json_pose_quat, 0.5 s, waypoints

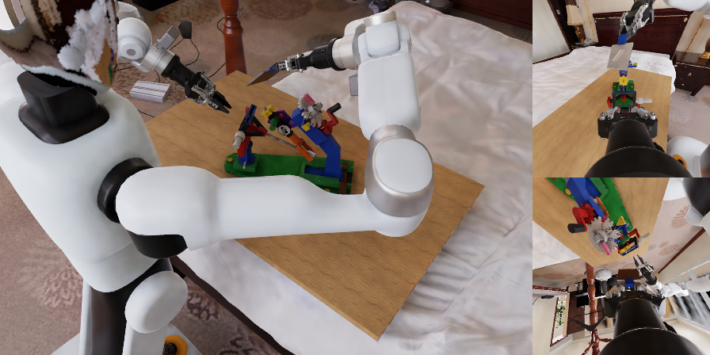R 512 19 455, -7 88 -48, -98 3 19, 26. L 438 139 311, 42 -67 -61, -85 -53 0, 22. Camera -198 -616 1003, 52 49 -70, 69 -72 0
{"right": {"position": [0.512, 0.019, 0.455], "rotation": [0.303, -0.562, 0.651, 0.411], "gripper": 0.026}, "left": {"position": [0.438, 0.139, 0.311], "rotation": [0.214, 0.784, -0.436, 0.387], "gripper": 0.022}}

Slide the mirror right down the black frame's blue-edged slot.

{"right": {"position": [0.490, 0.046, 0.430], "rotation": [0.192, -0.778, 0.521, 0.295], "gripper": 0.000}}
